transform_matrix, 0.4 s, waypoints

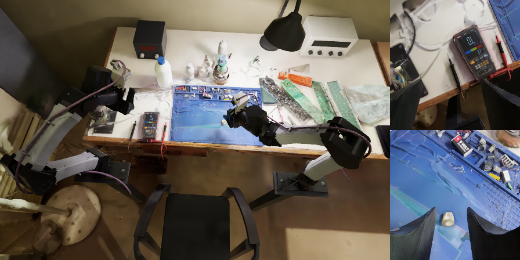R 269 -102 92, 71 60 -37, 65 -76 1, 40. L 224 325 212, 61 -28 -74, -42 -91 0, 75. Camera -238 25 984, 42 2 -91, 6 -100 1
right matrix: 0.277 0.653 0.705 0.269 0.248 -0.758 0.604 -0.102 0.928 0.007 -0.371 0.092; gripper: 0.040
left matrix: 0.672 -0.424 0.608 0.224 -0.315 -0.906 -0.283 0.325 0.670 -0.001 -0.742 0.212; gripper: 0.075

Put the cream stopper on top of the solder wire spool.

right matrix: 0.315 0.664 0.678 0.260 0.281 -0.748 0.602 -0.103 0.906 0.001 -0.423 0.062; gripper: 0.039
left matrix: 0.671 -0.424 0.608 0.224 -0.315 -0.906 -0.284 0.324 0.671 -0.001 -0.741 0.212
